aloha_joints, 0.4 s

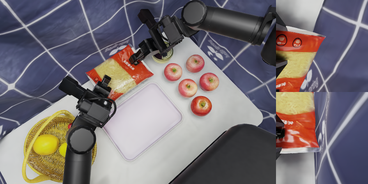R joints -49 -50 60 -80 -119 49 -19, 485 -179 91, 25 55 -79, 2 -82 -57, 37. L joints -19 20 -38 -100 91 24 50, 477 -9 92, 57 -41 -71, 14 -81 58, 53. Camera 168 45 832, 25 -19 -95, -60 -80 0
[-0.323, 0.349, -0.667, -1.740, 1.590, 0.421, 0.866, 0.50, -0.855, -0.873, 1.055, -1.394, -2.069, 0.856, -0.327, 0.34]

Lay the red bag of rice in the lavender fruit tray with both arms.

[-0.289, 0.364, -0.670, -1.800, 1.591, 0.414, 0.869, 0.43, -0.826, -0.898, 1.046, -1.470, -2.093, 0.829, -0.340, 0.25]
